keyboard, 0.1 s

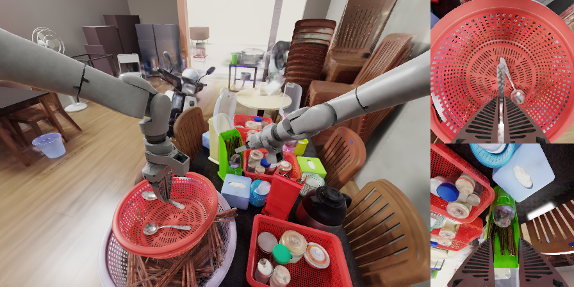R 131 491 642, -38 71 59, -85 -2 -53, 53. L -172 513 381, -4 100 -9, -38 -10 -92, 7. Base. Camera 746, 0 58 81, 100 -1 0

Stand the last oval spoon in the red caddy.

R> a1 r5 s1 z2 L> a1 r4 s2 x7
